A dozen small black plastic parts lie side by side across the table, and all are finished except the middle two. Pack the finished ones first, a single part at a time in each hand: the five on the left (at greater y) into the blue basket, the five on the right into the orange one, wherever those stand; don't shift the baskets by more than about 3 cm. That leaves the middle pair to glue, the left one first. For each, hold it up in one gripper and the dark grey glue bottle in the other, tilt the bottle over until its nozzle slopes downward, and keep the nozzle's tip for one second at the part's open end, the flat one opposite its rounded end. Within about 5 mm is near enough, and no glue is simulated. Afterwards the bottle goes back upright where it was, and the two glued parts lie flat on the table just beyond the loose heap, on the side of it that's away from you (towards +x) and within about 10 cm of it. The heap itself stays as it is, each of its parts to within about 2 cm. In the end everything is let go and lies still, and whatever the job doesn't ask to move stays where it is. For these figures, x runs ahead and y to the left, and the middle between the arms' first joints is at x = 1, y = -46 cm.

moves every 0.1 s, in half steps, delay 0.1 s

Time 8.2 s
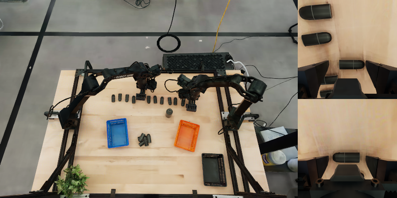C566 R565759357500600499483499401070 L490758375497600498513502599071

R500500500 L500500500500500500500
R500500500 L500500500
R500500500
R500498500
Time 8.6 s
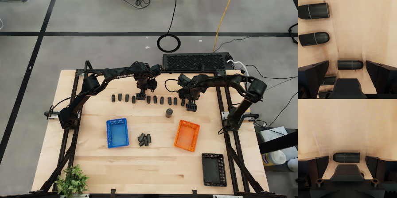C566 R565759357500600499483499401070 L491759376497600498513502599071

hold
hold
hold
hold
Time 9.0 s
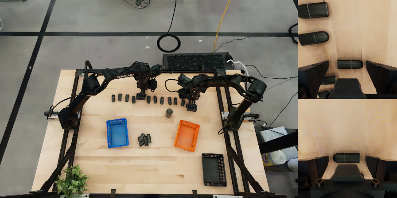C566 R565759357500600499483499401070 L491759376497600498513502599071

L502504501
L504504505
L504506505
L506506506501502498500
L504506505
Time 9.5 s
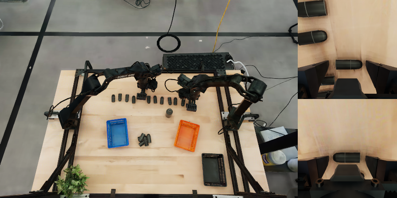C566 R565759357500600499483499401070 L491759376497600498513502599071

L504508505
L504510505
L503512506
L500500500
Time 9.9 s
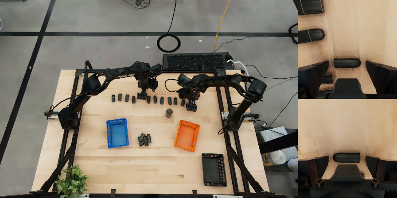C566 R565759357500600499483499401070 L492759377498600499514502599071

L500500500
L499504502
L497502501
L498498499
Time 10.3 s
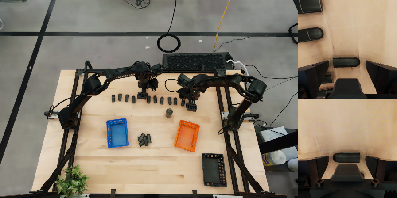C566 R565759357500600499483499401070 L493759377498600499514502599071

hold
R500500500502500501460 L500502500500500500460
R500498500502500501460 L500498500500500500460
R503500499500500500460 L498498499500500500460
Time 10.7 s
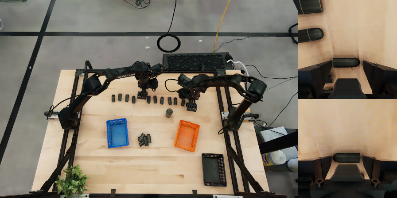C566 R565759357500600499483499401055 L493759377498600499514502599055

R500500500500500500460 L498500499500500500460
R501486498500500500460 L497482496500500500460
R501472498500500500460 L497464494500500500460
R494452478499502502490 L483440465500496500490
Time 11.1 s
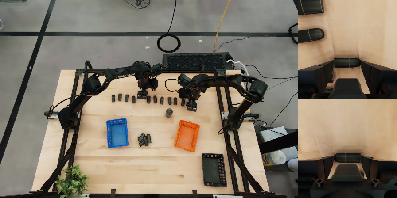C566 R565757357500600500483500401051 L492758377498600499514501599051

R491442458 L470426435500492500490
R485434428500506500490 L460428416498490499490
R482434410499508502490 L457434412498488499490
R484450422499506502490 L459448425497490501490
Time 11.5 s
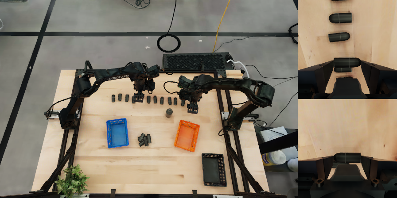C566 R563745347500600500481500402051 L486743365498600499509501600051

R490468449500506500490 L468458439500492500490
R490478451 L471468441500494500490
R488478443500504500490 L468474439500494500490
R490484449 L474480449500494500490
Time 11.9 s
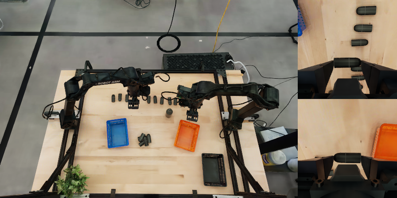C566 R561739335500600500477500403051 L480735352498600499503501600051

R489488450499506502490 L474488449500494500490
R488490448 L472494443499492502490
R486494439499504502490 L469502437498492499490
R487498440500504500490 L470506435498492499490
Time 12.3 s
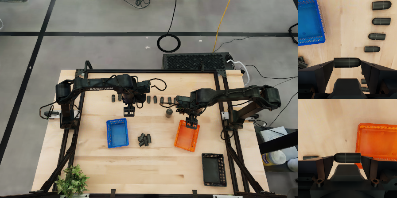C566 R558736325500600500475500403051 L474733341497600499498501600051

R487502440498506499490 L469516437498494499490
R486506442497506501490 L470520438500494500490
R488516443 L470522438500492500490
R487522445499504502490 L470522438500492500490
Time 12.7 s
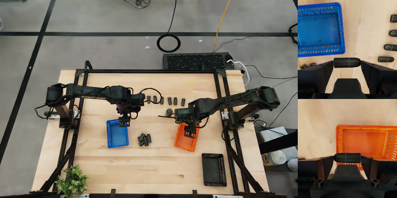C566 R556737313500600500472500404051 L468736328498600499494501600051

R489530455 L470526438497492501490
R492536466 L471526441498494499490
R493540476500502500490 L474534444500494500490
R496544482 L474538444500494500490
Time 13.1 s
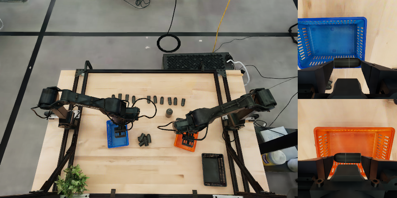C566 R554743305499600500470500405051 L462741317498600499489501599051

R499528490 L483526468
R499526497 L491528479
R499528497 L493536484
R501532498 L490538481
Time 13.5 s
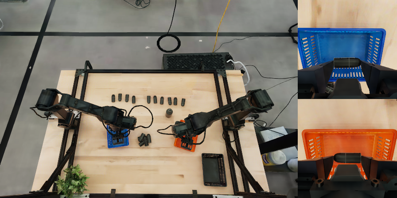C566 R554749303499600501469500405051 L459747310498600499486500599051

R501518498 L495520488
R500514500 L497520496
R498514499 L501522498
R500516500 L500522500
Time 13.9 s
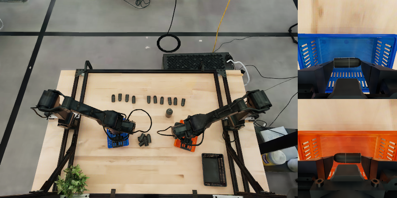C566 R554753303499600501470500405051 L458752308498600499486500599051

R502514501 L497518501
R499510502 L498516499
R500508500 L499514497
R500508500 L500512500
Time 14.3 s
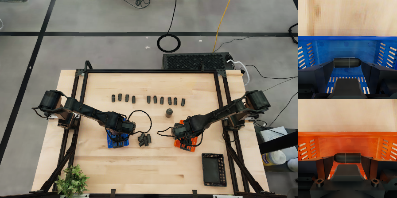C566 R554756303499600501470500405051 L458756308498600499486500599051

R500508500 L500510500
R500508500 L500510500
R502506501 L500508500
R502504501 L497506501
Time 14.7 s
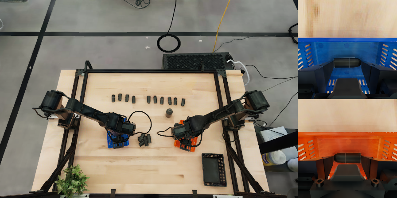C566 R554757303499600501470500405051 L458758308498600499486500599051

hold
hold
hold
hold
R499500502500500500520 L502500501500500500520
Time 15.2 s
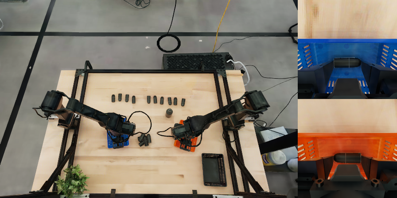C566 R554757303499600501470500405051 L458758308498600499486500599051

R498500499500500500520 L502500501500500500520
R500500500500500500517 L501500498500500500517
hold
hold
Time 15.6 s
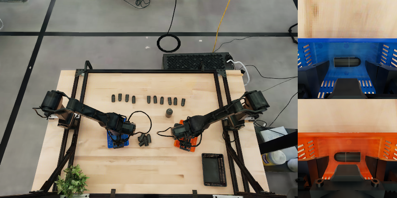C566 R554757303499600501469500405069 L458758308498600499486500599069

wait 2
R501466503 L500462504
R503432504 L500424509
R500422516 L510408531500502500500
R501432528 L516414554500504500500
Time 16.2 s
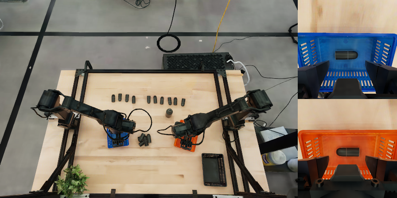C566 R554749304499600501469500405069 L459749309498600499486500599069

R502446547501498498500 L522438567501506498500
R500456557 L520464566
R499468555500496500500 L517480555500504500500
R500480557 L519490556
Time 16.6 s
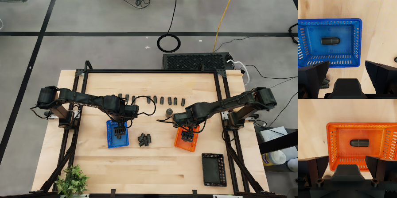C566 R554739313500600501470501405069 L463738321498600499488500599069

R499488564 L522496563500504500500
R500496573502498501500 L524504568
R500504573 L524506568501504498500
R501508572502496501500 L522510567500506500500
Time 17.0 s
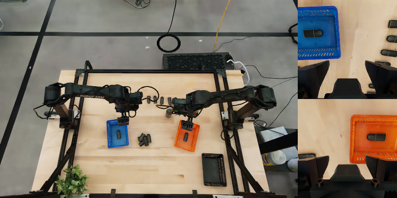C566 R554737326500600500471500404069 L467738334498600499490501600069

R501512572 L525510566
R501512572501496498500 L522510567500504500500
R501512572 L523510570
R501512572501498498500 L524512568501504498500
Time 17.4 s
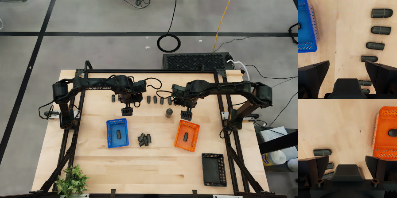C566 R554739340500600500473500404069 L471740347498600499493501600069

R501514569502498501500 L522514563501504498500
R499508543 L513510539
R499518531 L511514529500504500500
R498524529500498500500 L512524527
